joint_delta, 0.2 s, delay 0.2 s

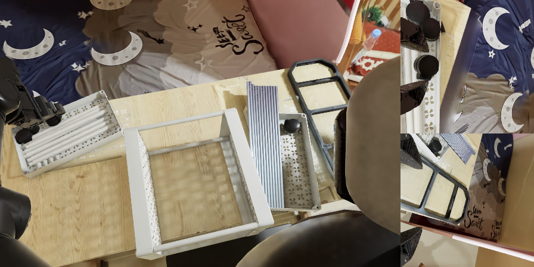R joints 4 -7 -47 -129 33 48 94, 367 -444 192, 73 32 -60, 37 -93 -4, 92. L joints -61 47 -56 -42 82 51 13, 592 526 43, 44 13 -89, 29 -96 0, 48. Camera 82 159 767, 44 -10 -89, -21 -98 0

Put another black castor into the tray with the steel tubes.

L489483489532484494479457
